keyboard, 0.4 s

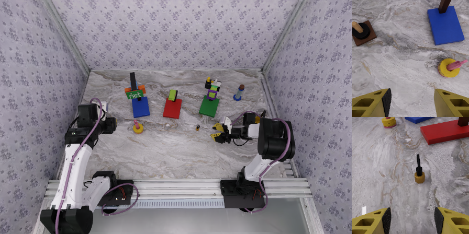R 189 910 442, -89 37 26, 32 11 94, 42. L -314 757 417, -2 77 64, 100 0 3, 43. Camera 957, -1 86 50, 100 1 0

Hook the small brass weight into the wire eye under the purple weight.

R> a6 f1 q1 j1 L> x1
